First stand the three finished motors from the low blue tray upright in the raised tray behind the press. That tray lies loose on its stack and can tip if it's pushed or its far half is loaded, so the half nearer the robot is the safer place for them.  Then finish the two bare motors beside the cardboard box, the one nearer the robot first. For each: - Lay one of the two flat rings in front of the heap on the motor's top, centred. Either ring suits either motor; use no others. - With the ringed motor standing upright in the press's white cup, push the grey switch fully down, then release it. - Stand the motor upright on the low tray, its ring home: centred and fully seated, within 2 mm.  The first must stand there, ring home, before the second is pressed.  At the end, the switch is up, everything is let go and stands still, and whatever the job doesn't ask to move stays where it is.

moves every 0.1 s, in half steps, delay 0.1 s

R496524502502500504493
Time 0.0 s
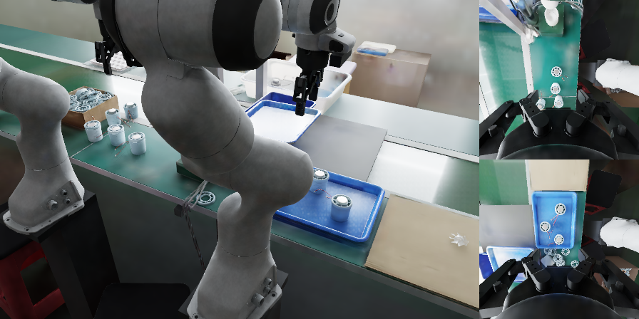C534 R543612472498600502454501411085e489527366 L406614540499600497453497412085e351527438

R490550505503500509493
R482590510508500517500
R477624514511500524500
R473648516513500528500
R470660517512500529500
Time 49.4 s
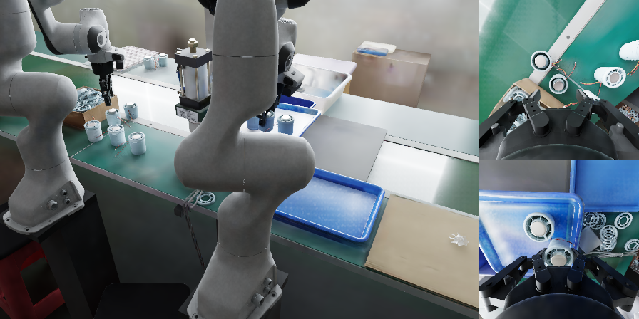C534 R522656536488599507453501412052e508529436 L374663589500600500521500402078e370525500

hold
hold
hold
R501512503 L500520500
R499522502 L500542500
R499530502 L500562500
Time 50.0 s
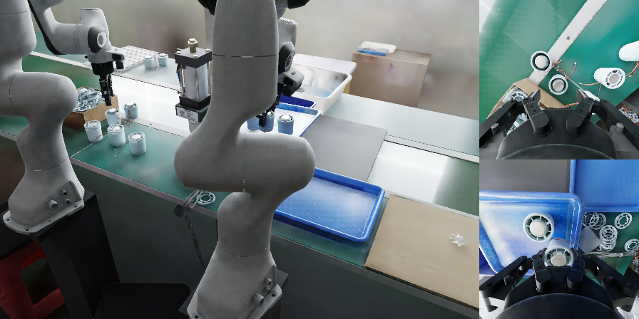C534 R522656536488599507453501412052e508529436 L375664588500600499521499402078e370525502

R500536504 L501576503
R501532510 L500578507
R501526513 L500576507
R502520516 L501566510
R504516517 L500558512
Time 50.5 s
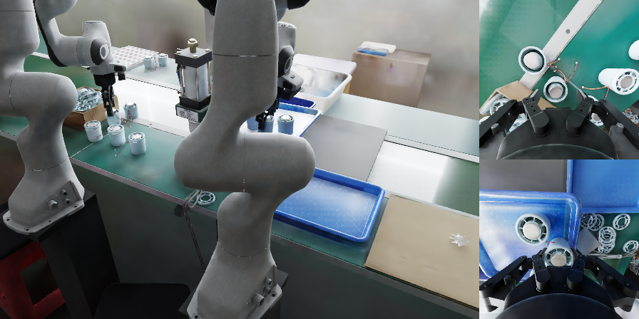C534 R521659534488599505453499412052e508529437 L375676587500600497521497402078e370529509

R503514518 L500538514
R503514518 L500522514
R504514517 L500510514507500500500
R504510512 L500504514507500500500
R503506509 L501504513506500502500
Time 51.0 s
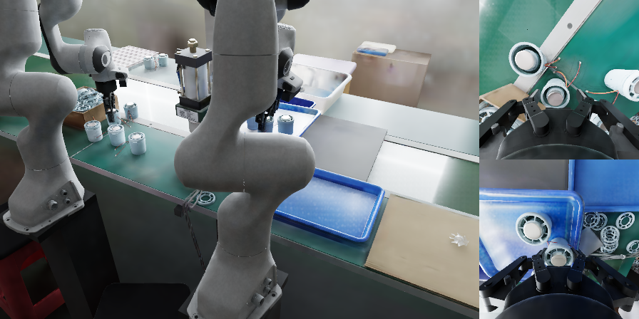C534 R521661536488599507452500412052e508530438 L375680587500600497522497402078e370531513

R503500507 L501504510
R501496506 L500504507
R501496506 L500504504
R501496503 L499504502
hold
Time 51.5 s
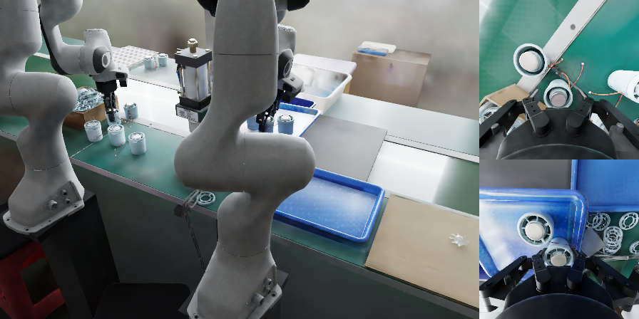C534 R522661537488599508453501412052e508530439 L375680589500600500521500402078e370531514

hold
hold
hold
hold
R499500497497500501527 L500498500500500500460
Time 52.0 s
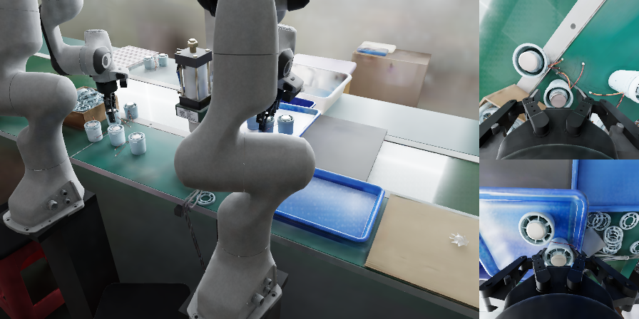C534 R522661537488599508453501412052e508530439 L375681589500600500521500402078e371532514

R499500497497500501527 L500498500500500500460
R499500497497500501527 L501498498500500500460
R499500497497500501520 L501498498500500500460
R499470497497500501512 L501498498500500500460
R499442497 L501498498500500500460
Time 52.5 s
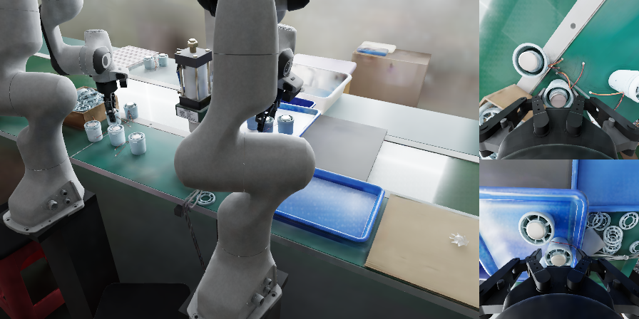C534 R522660537488599507453501412079e508530438 L375681589500600500521500402051e371532514

R492418478498502499490 L501498498500500500460
R484400454498502496490 L501498498500500500460
R470430407497506493493 L501466498
R452466367497510491500 L501434498
R436502333495514490500 L506386494500502500490
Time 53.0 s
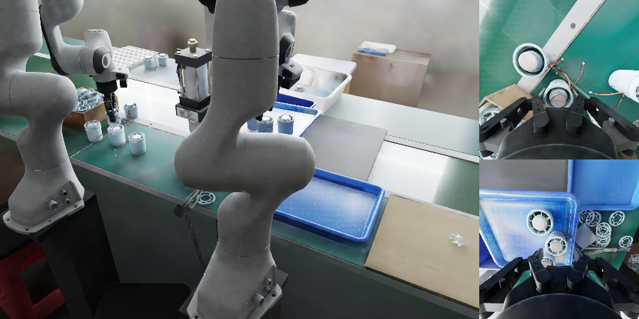C534 R519649533488599506452499412069e508526430 L375679589500600501521501402051e371530511

R427524318496514488500 L513346487498506499490
R428528320499514487500 L553350462498524499490
R429526321501514487500 L590372437498540499490
R433524326503514488500 L627420410497558501490
R434522329505514489500 L644464390496568500490
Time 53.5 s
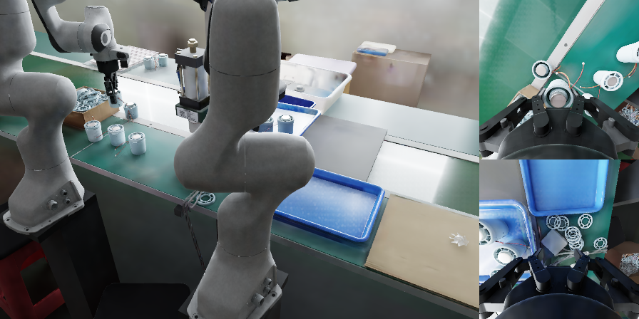C534 R505655504493600499446495416069e506520412 L385658587500600502508502400051e372524497

R435522330505514489500 L647490385494574501490
R434524332506514487500 L642500387494574501490
R424538352508512488500 L636500395497574501490
R412552370508510488500 L635498401498574499490
R404568417508508491500 L634496406498574499490
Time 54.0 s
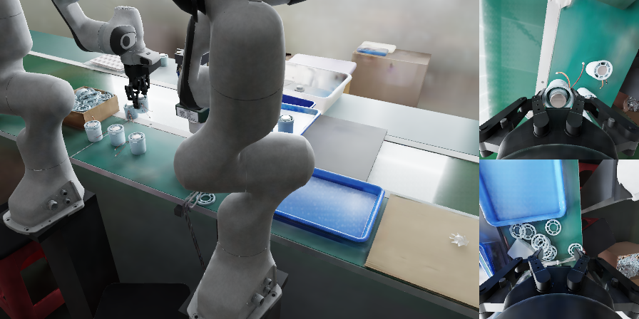C534 R491662477498600497441496419069e503519399 L414658569499600500464499407051e376521488

R399582457508508495500 L636496407499574497490
R412580489507506500500 L625516416499568497490
R426578505504506500500 L614534423499562497490
R451560506502506501500 L576568449499546497490
R470538509 L542596472498530499490
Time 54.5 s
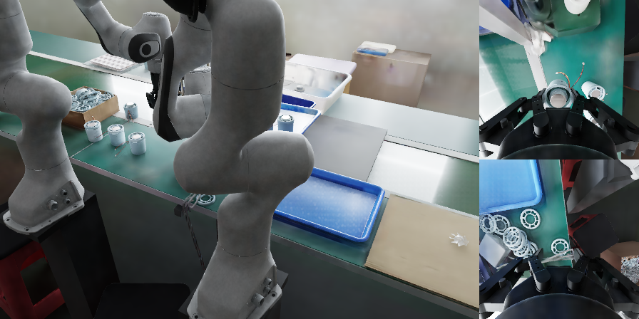C534 R477673472501600499440500420069e499519405 L439660554499600501431500427051e382522488

R485522509 L513612491497518498490
R493510507 L500616500496508500490
R498506503 L496596502
R499506502 L500574504
R501506498 L506542506
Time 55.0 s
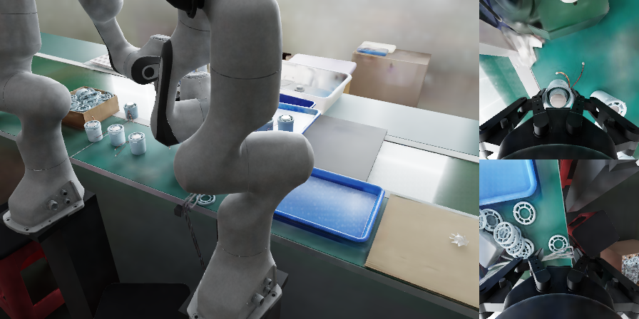C534 R475675474500600499439500421069e498520412 L439678551499600500426499433051e387527499

R500506496 L509520508
R504504493 L508506510
R504502493 L506502509
R503500495 L505502508
L503502507
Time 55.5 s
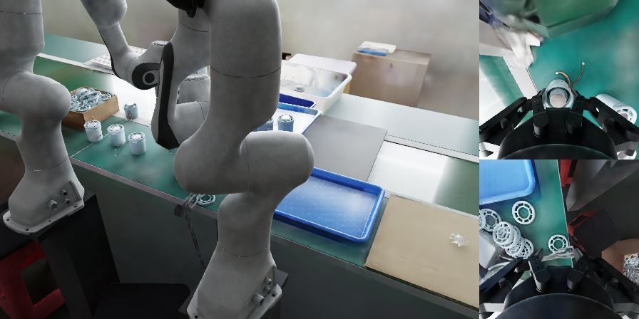C534 R475676473500600500438500421069e497521413 L440680552500600500426500433051e389529503

L504502505
L502504504
R502496501 L502504501
R502496501
R502496501
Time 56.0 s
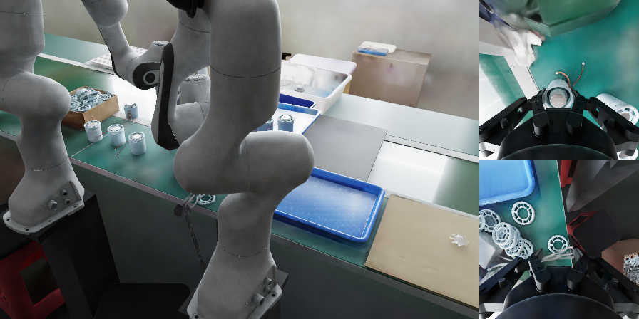C534 R475676473500600500438500421069e497521413 L441680552500600500426500433051e389529503

R502496501
R502496501
R502496501
hold
hold
hold
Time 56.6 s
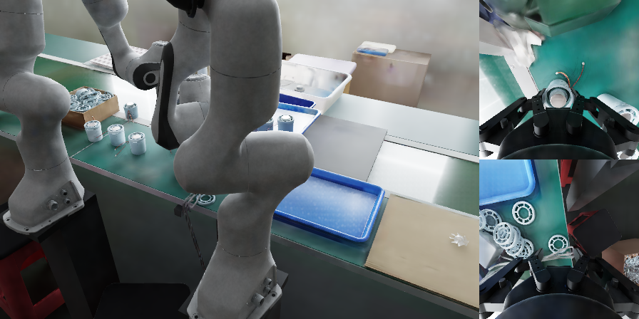C534 R475675473500600501438501421069e498521413 L441680553500600500426500433051e389529503

hold
hold
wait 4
L500498500500500500529
L500498500500500500529
L500498500500500500529
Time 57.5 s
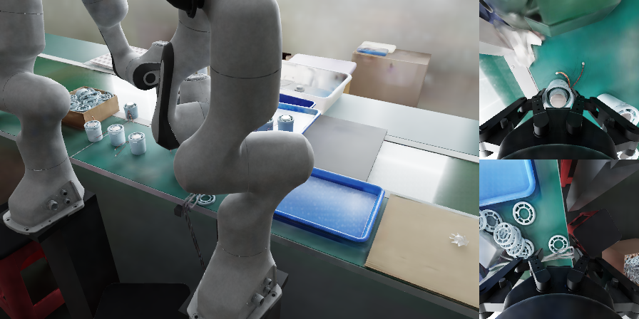C534 R475675473500600501438501421069e498521412 L441680553500600500426500433058e389529503

L500498500500500500522
L500498500489500491513
L499500497479500482500
L499500497464502467500
L497504498453502458500
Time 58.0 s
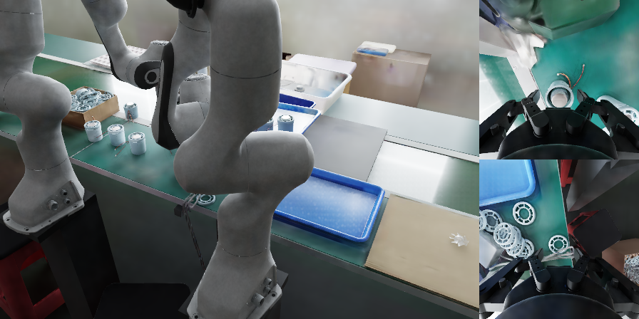C534 R475675473500600501438501421069e498521412 L441680552507600494427501432080e386529505

L498508496444504450500
L505508496440504445500
R502520501 L517508496436504440500
R503540499 L527506496436504437500
R503554499 L533504497436504433500
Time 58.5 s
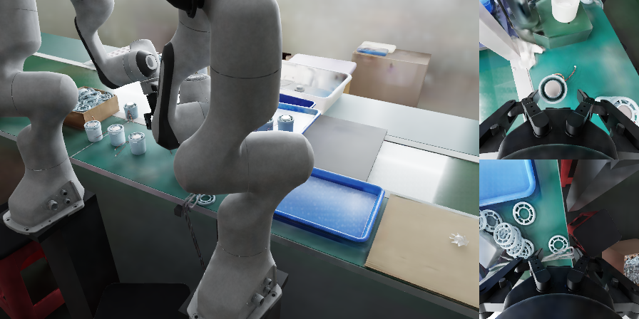C534 R475676473501600501439501420069e498521414 L437680552531587462427496432080e374535517

R499564502 L537502498437502431500
R493564503500504504500 L539500499439500432500
R488558504500506504500 L538498500441498433500
R483544508500506504500 L536496504450498442500
R478530512501504506500 L533494507460498448500
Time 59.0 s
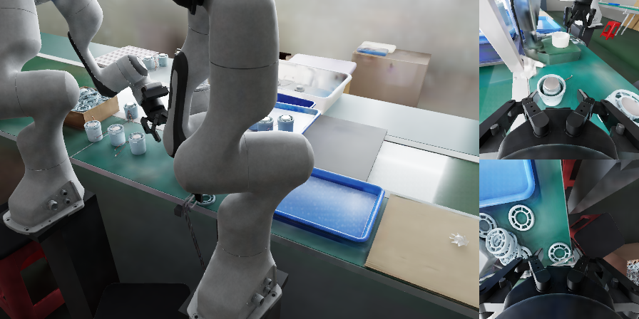C534 R478683471502600499440501420069e498523422 L438681550553555436425495434080e362549533

R475522513501504506500 L531492508473498461500
R477516514504504505500 L528486508483498470500
R478514512504504505500 L523482508491498477500
R478514512502504504500 L520478506495498482500
R483514508 L517476506496498483500
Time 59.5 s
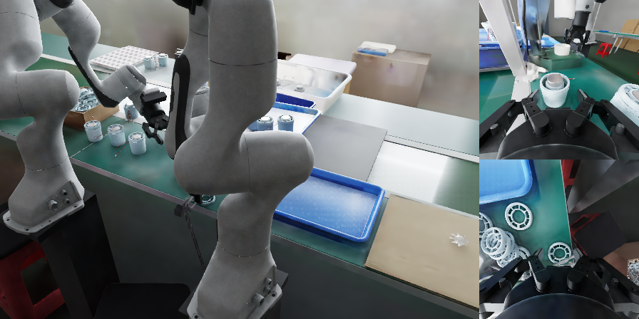C534 R477684472501600500439501421069e498524426 L440683551559542431426496433080e357559540

R487512506 L517478504498498484500
R492508505 L512482503499498487500
R497504501 L509490501498498492500
L506494499
R503496499
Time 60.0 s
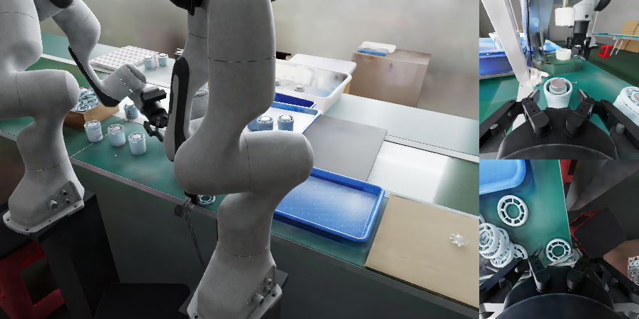C534 R475686473500600500438500422069e497526429 L442680551562538431426500433080e357559540

R503494499
R503494499
R503494499
R503494499
R503494499
R503494499
R503494499
R503496499
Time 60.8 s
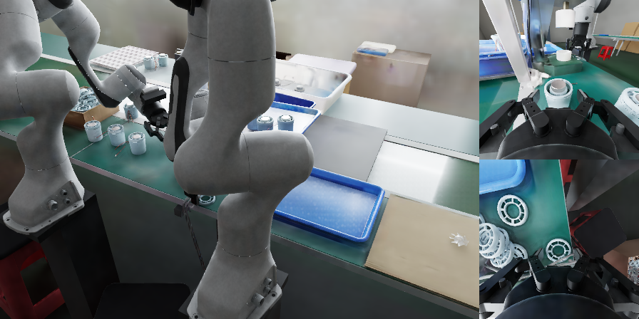C534 R475686474500600500438500422069e497526429 L442680551563537431426500433080e356560540

R504498498
R503498495
R503500495
R502500494
R503500495
R502500497
hold
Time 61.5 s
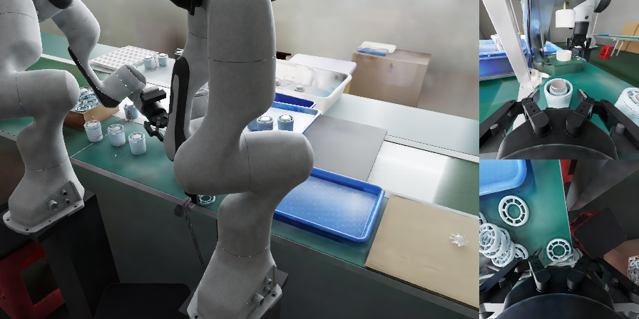C534 R475686473500600500438500422069e497525428 L442680551563537431426500433080e356560540

hold
hold
R500500500500498500460 L499502502502500501460
R500500500500498500460 L499500502502500501460
R500500500500498500460 L499500502502500501460
R500500500500498500460 L499500502502500501460
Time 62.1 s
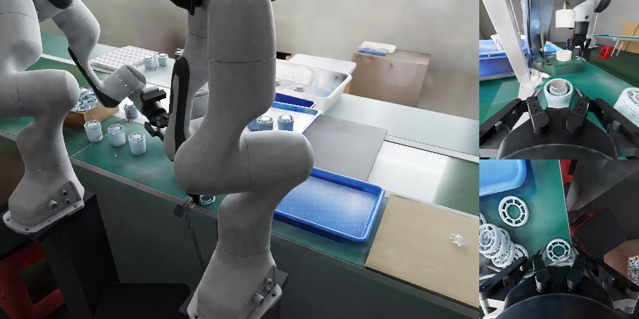C534 R475686473500600500438500422052e497525428 L442680551563537431426500433058e356560540

R500500500500498500460 L499500502502500501460
R500500500500500500460 L499500502502500501460
R497474493500500500460 L499500502502500501460
R494448487 L499500502502500501460
R489406481500502500490 L503470495
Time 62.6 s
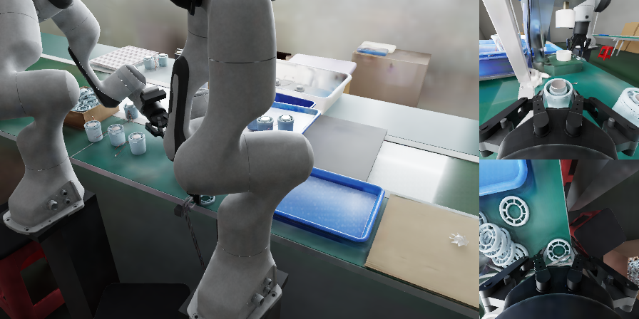C534 R475684473500600500438500421052e497524422 L442680551563537431426500433051e356559539

R486370477502506501490 L508440491
R480344480503512499490 L512402477
R476330482506520499490 L513374461
R465330485507528500490 L499378413496504502490
R455334488507536500490 L486396374495506504490
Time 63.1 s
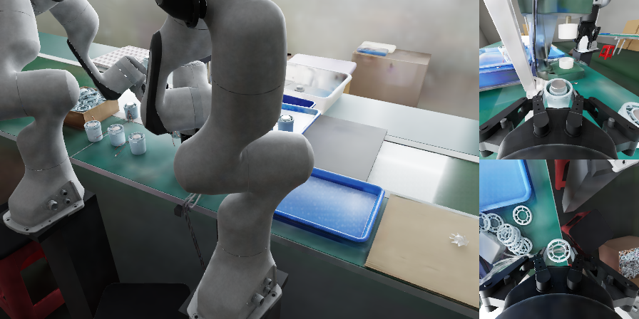C534 R471661470501600498433499425052e498520394 L446667550563538432426502433051e358551533

R435358508504536500490 L469434337495508504490
R415380529504534500490 L460464315496508502490
R401424551502526501490 L452484305497508501490
R391462566498520503490 L452494305500506500490
R389492576493514503490 L454500316503504499490
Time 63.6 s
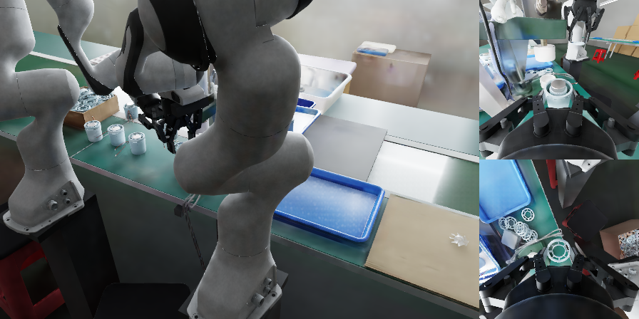C534 R459638475501600504423504437052e500522377 L442659521558536427422499437051e362536519

R391512585492510502490 L457502327504504500490
R391520592490508501490 L461502356506504502490
R389522595492506502490 L466502383508504503490
R396522588493506503490 L474500429507502500490
R406520580494506506490 L483500463507500500490
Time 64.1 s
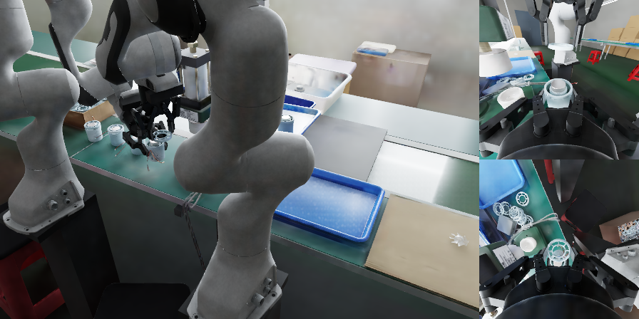C534 R443638487502600502422503438052e495520393 L437660495555536425420498440051e367528508

R429518559495506504490 L491498487
R450516541495506504490 L498496496
R467512526498506503490 L500496496
R476510518498506503490 L502496494
R480506513499506502490 L500496493
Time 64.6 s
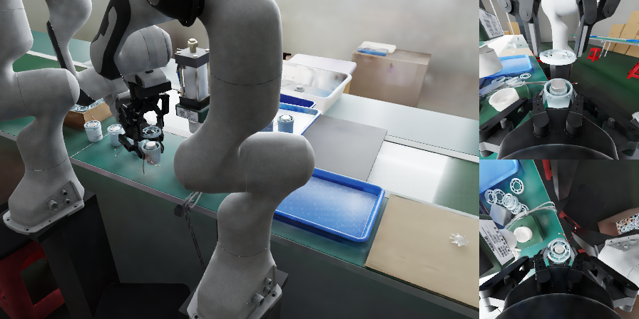C534 R437640492501600500421501438052e493520405 L436660494555538426420499440051e370526503

R481506514 L499496494
R482506513 L499496497
R487506509 L500496500
R494506506 L502496501
R498504503 L503496499
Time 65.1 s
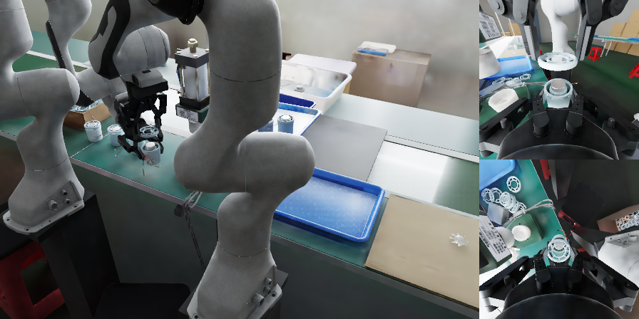C534 R434640494501600500420500440052e493520408 L435660493556538427420500439051e370526503

L503496499
L503496499
hold
hold
hold
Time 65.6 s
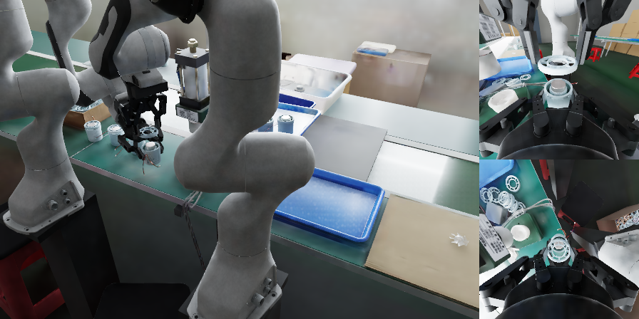C534 R434641494501600499420500440052e493520409 L436660493556538426420500440051e370526503

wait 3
R503498499
R502510497
R502522494
R503532492
R503542492
R500546493
R500548496
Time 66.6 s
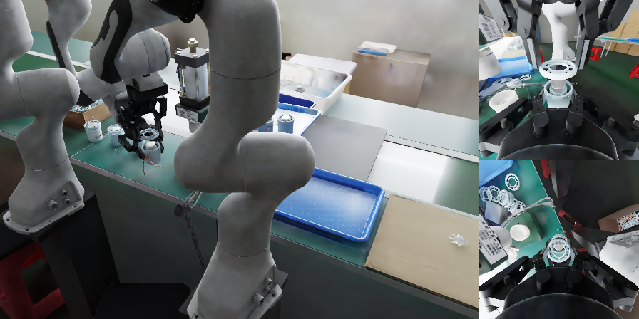C534 R434644494501600501420502440052e493521410 L436660493556538426420500440051e370526503

R498538496
R499528497
R499518497
R499512497
R501510498
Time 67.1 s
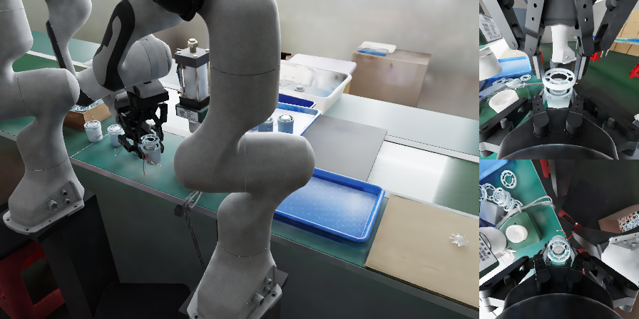C534 R434647494501600501420501440052e493521413 L436660493556538426420500440051e370526503

R501510498
R501510498
R501510498
R501506498
hold
hold
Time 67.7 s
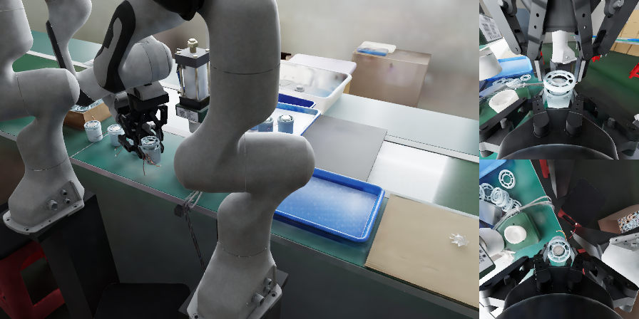C534 R434649493501600500420501440052e493521414 L436660493556538426420500440051e370526503

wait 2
R502502501
R501504503
R502506504
R502508504
R501510503
R502510501
R500510500
